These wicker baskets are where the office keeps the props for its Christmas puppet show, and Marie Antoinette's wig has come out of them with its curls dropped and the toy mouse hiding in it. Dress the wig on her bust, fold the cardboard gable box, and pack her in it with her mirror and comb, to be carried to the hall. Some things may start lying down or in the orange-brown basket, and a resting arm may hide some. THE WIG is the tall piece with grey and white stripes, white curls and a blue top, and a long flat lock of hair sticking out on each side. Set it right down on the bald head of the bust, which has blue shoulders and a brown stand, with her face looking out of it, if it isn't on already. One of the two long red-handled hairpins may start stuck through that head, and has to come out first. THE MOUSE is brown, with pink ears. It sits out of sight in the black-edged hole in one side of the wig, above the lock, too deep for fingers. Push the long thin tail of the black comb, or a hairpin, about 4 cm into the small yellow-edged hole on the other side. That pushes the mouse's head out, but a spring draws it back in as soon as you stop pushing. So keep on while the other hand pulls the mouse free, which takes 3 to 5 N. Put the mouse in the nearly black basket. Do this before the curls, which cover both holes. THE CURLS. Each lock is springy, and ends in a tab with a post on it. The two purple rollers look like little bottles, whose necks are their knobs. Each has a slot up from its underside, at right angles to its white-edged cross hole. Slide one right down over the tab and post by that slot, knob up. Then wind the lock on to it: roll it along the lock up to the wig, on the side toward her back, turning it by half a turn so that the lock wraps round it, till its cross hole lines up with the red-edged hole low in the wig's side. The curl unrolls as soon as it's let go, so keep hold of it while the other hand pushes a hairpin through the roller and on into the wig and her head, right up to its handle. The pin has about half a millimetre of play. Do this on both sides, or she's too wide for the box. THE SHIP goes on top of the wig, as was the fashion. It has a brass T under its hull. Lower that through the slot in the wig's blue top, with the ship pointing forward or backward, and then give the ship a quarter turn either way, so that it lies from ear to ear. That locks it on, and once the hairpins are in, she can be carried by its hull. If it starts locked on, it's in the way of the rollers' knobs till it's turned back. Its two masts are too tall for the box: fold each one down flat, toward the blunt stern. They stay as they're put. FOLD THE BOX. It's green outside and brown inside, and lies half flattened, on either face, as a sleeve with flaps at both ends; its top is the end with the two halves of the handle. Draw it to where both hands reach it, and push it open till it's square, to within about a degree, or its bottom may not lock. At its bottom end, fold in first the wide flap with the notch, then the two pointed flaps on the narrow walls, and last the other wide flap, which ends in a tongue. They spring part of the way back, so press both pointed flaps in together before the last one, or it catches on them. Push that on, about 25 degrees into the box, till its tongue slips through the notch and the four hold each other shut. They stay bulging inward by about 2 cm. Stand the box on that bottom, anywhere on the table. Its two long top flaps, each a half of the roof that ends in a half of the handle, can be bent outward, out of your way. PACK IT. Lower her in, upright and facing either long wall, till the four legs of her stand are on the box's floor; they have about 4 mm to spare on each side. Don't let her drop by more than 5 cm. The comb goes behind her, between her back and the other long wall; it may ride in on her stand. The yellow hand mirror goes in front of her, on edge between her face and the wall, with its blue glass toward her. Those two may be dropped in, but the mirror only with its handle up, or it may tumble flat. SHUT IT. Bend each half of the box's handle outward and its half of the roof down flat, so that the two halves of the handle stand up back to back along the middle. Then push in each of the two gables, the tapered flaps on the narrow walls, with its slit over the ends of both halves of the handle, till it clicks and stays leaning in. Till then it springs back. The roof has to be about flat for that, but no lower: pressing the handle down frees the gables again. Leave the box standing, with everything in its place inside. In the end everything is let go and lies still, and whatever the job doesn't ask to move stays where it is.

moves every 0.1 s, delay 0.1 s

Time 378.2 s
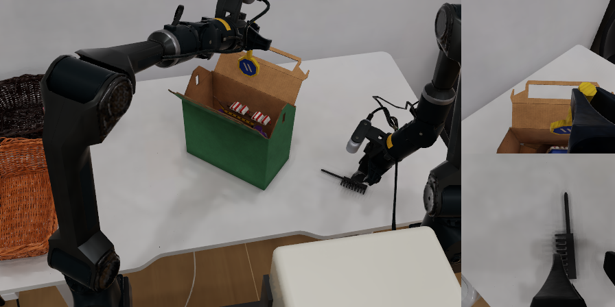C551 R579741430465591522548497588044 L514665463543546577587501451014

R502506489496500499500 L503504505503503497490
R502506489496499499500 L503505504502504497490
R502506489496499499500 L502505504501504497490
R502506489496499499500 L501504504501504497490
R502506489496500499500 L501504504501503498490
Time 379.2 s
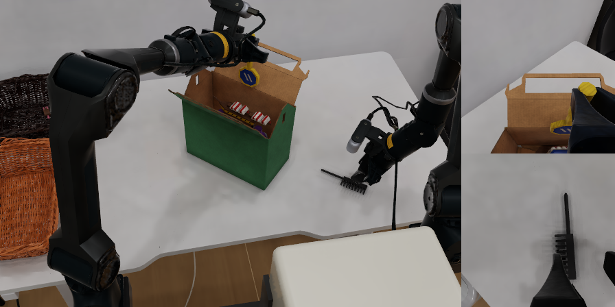C551 R579741430464591522547497588044 L515672464547546576585500447014

R502506489496500499500 L501496502
R502506489496500499500 L500496503
R502506490496500499500 L500496503
R502506489496500499500 L500495503
R502506490497500499500 L501495503
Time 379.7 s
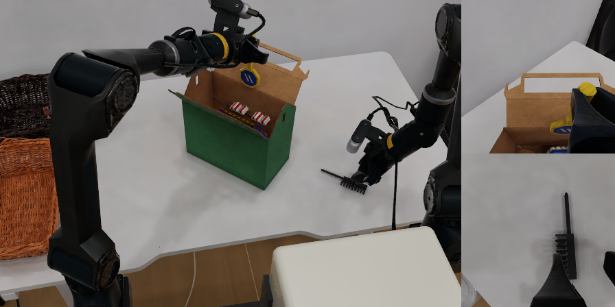C551 R579741430464591522547498588044 L515672464548545575585500447014

R502505491497500499500 L501495503
R502505491497500499500 L501495503
R502504491497500499500 L501496503
R501505491497500499500 L501496503
R501505491497500499500 L501495503
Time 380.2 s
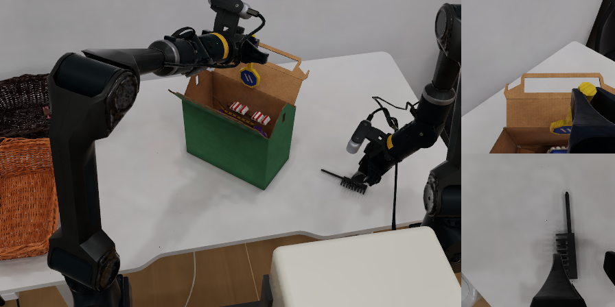C551 R579742429464591522548498588044 L515672464548545575585500447014

R501504491497500499500 L501495503
R501504491497499500500 L501496503
R501504490497499500500 L501496503
R501504491497500499500 L501495503
R501504491497500499500 L501495503
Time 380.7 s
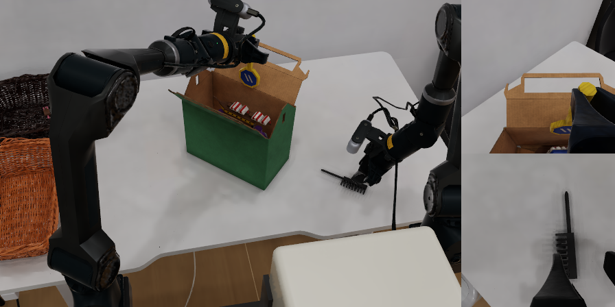C551 R580742429464591522548498588044 L515672464548545575585500447014

R501504491497500499500 L501495503
R501504491497499499500 L501496503
R501504491497499499500 L501496503
R501504491497500499500 L501495503
R501504491497500499500 L501496503
R501504491497500499500 L501495503
R501504491497500499500 L501495503
R498515492497500500500 L502500501
R494526495497500500500 L504505499
R493529497 L505511498
R492525500 L507515498
R493521500 L507518500
